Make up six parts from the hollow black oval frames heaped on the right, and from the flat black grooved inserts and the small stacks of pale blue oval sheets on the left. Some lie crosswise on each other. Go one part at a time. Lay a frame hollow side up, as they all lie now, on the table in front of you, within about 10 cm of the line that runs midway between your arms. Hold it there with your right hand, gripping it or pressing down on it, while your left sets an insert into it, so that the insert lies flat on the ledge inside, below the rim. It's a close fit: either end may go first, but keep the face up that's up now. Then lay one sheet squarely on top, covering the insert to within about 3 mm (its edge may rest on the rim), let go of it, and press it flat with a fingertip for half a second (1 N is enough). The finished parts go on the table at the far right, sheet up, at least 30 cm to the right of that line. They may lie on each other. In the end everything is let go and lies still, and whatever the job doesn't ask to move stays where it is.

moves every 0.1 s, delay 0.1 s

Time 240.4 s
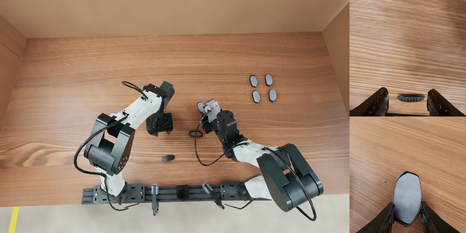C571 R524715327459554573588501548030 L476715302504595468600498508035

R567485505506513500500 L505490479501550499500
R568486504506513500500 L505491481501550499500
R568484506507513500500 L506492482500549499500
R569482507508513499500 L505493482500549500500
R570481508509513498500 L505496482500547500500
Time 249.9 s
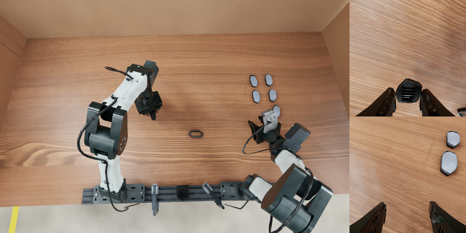C571 R570715316460554574588502547047 L465712326507598480592502540022

R430489491510455496500 L509490533504485498500
R430491490510455497500 L506490522503492498500
R429496488507456499500 L503490513502496498500
R429501486505456500500 L501490507501497498500
R429503485504457501500 L500490506502498499500
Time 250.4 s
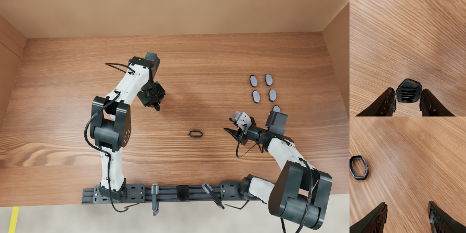C571 R542714310426554540547499588046 L468713334511598484584500554022

R439509485503462502500 L500498506500498499500
R449514485502468503500 L500505506498499500500
R466516487500477503500 L500506504
R477516489499483503500 L500502502
R487509493500490503500 L500495503
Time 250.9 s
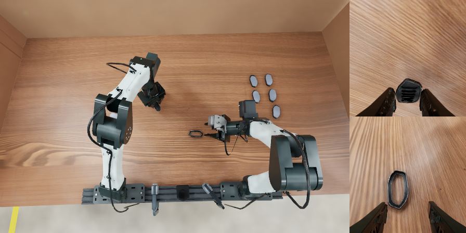C571 R522719305417556505506500600046 L468716335510598481583502555022

R491504495500494504500 L500493504
R494501495500496504500 L500493504
R494500495500496504500 L500494504
R494501496500496504500 L500495502
R494501496499497504500 L500497501
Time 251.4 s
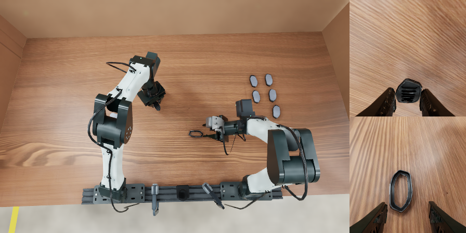C571 R521720304417555501501499600046 L468715336511598482583501555022

R495500496499497503500 L501497501
R497499497 L500498501
R498499499 L500498501
hold
hold
